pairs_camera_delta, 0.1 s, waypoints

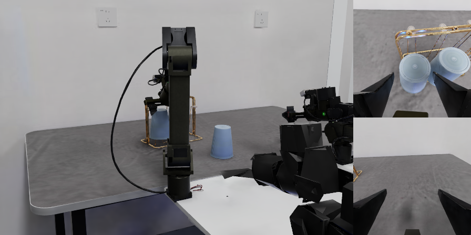R 467 -12 1405, -37 2 93, 93 -5 37, 94. L -59 -20 1340, -31 53 79, 90 -11 43, 74. Camera 449, 0 -97 -24

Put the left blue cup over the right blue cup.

L: position x=-4 y=+6 z=+15 rotation rx=+1.1 ry=+0.9 rz=-0.1 grip=-1
